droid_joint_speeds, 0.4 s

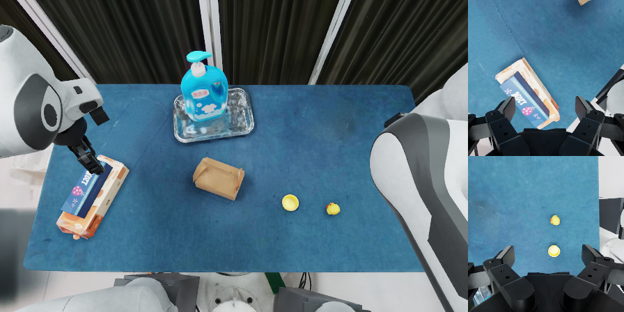R joints 0 -41 1 -153 0 113 45, 336 -246 318, 2 0 -100, -100 -1 -2, 85. L joints 18 -26 3 -153 3 119 21, 320 373 232, -15 -3 -99, -73 -67 13, 76. Camera 117 19 863, 36 5 -93, 11 -99 -1

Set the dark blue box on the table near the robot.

[0.00, 0.00, 0.00, 0.00, 0.00, 0.00, 0.00, 0.00, 0.21, 0.64, 0.21, 0.14, -0.10, 0.26, -0.37, 0.11]
